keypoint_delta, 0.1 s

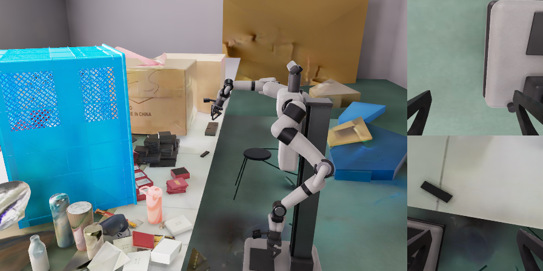R 63 656 2170, -40 92 -1, -4 -1 100, 89. L 343 1117 1354, -7 100 1, 16 0 99, 89. Base. Camera 891, 0 34 94, 100 0 0

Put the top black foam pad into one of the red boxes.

R500500500500500500500500500 B509504500
